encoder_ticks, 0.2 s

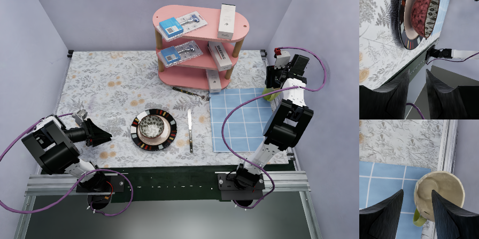R joints -27 105 81 -22 -22 -27, 448 -479 134, 75 3 -66, 12 -99 8, 42. L joints 40 88 42 -73 62 31, 179 270 101, 39 -82 -41, 19 -36 91, 24. Camera -186 -13 970, 46 -3 -89, -2 -100 2
1739,3242,2974,1793,1797,1742,42,2500,3047,2526,1218,2753,2402,24

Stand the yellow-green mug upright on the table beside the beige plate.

1734,3257,2916,1858,1789,1733,42,2500,3047,2526,1218,2753,2402,24
